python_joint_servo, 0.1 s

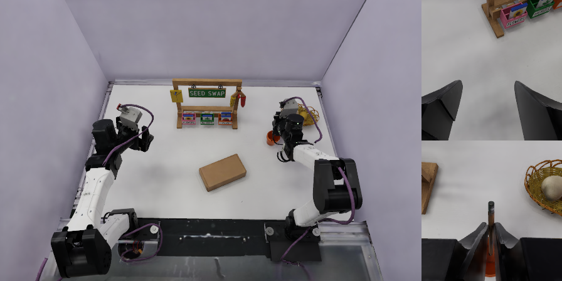R joints 3 91 42 24 -1 -2, 436 -274 119, 91 7 -42, 8 -100 -1, 6. L joints 4 57 40 -11 27 13, 320 268 200, 82 -37 -43, -41 -91 0, 71. Camera -149 10 974, 50 0 -87, 1 -100 1
right.servo_j([0.050, 1.582, 0.736, 0.426, -0.015, -0.029])
right.gripper.move(0.006)
left.servo_j([0.076, 0.997, 0.699, -0.184, 0.465, 0.231])
left.gripper.move(0.071)

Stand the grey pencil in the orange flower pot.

right.servo_j([0.060, 1.611, 0.692, 0.485, -0.002, -0.028])
right.gripper.move(0.000)
left.gripper.move(0.072)
